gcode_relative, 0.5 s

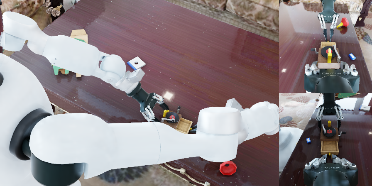R 500 -300 18, -11 70 -71, 99 14 -1, 15. L 487 -192 16, 10 -76 -64, -99 -13 0, 68. Camera -165 -493 1064, 52 34 -78, 54 -84 0

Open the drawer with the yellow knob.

T1 G91 G1 X-27.0 Y7.0 Z45.6 A-4.5 B-9.6 C12.4 S24.3
T2 G91 G1 X0.0 Y0.0 Z0.0 A0.0 B0.0 C0.0 S26.9
